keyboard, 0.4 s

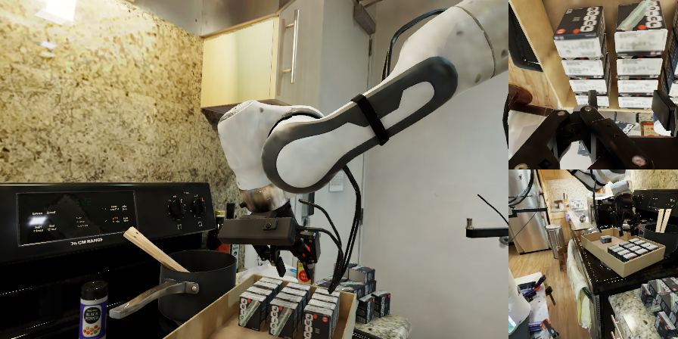R 94 201 620, 38 86 33, -83 16 53, 57. Camera 325, 0 0 100, 100 -5 0

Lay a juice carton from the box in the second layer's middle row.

> a24 f38 s49 i18 q8 l4 x1
